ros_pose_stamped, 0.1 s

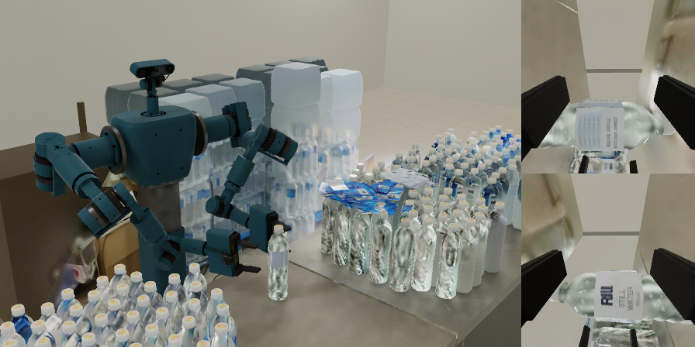R 625 -33 156, 93 37 7, 7 3 -100, 72. L 599 115 159, 100 2 0, 0 0 100, 72. Base. Camera 1813 -992 984, -72 60 -34, 64 77 0
right_pose: {position: {x: 0.6251, y: -0.0334, z: 0.1562}, orientation: {x: -0.563, y: 0.383, z: -0.411, w: 0.606}}
right_gripper: {position: 0.0718}
left_pose: {position: {x: 0.5989, y: 0.1152, z: 0.1595}, orientation: {x: 0.495, y: 0.504, z: 0.505, w: 0.497}}
left_gripper: {position: 0.0718}
base: {forward: 0.0000, left: 0.0000, turn_left: 0.000}

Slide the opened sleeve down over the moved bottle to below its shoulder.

right_pose: {position: {x: 0.6224, y: -0.0349, z: 0.1568}, orientation: {x: -0.564, y: 0.383, z: -0.411, w: 0.606}}
right_gripper: {position: 0.0719}
left_pose: {position: {x: 0.5962, y: 0.1152, z: 0.1607}, orientation: {x: 0.495, y: 0.504, z: 0.505, w: 0.497}}
left_gripper: {position: 0.0720}
base: {forward: 0.0002, left: 0.0002, turn_left: 0.000}
